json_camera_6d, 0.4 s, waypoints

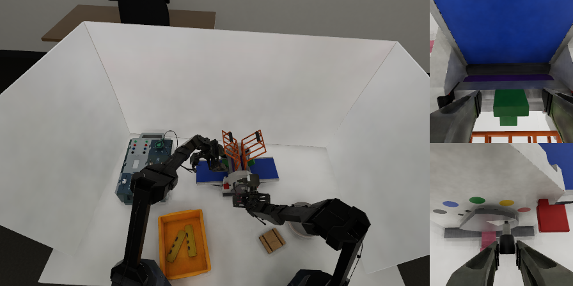R 140 226 977, -7 -6 100, 100 -4 6, 15. L 48 91 1011, 60 48 64, -5 -77 63, 63. Camera 980, 3 -62 -78
{"right": {"position": [0.140, 0.226, 0.977], "rotation": [-0.032, -0.997, -0.065, 0.997, -0.036, 0.064], "gripper": 0.015}, "left": {"position": [0.048, 0.091, 1.011], "rotation": [-0.797, 0.417, 0.437, -0.055, -0.771, 0.635], "gripper": 0.063}}

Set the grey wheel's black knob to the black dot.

{"right": {"position": [0.141, 0.233, 0.972], "rotation": [-0.024, -0.998, -0.061, 0.998, -0.028, 0.062], "gripper": 0.000}, "left": {"position": [0.048, 0.091, 1.011], "rotation": [-0.797, 0.417, 0.437, -0.055, -0.771, 0.635], "gripper": 0.064}}
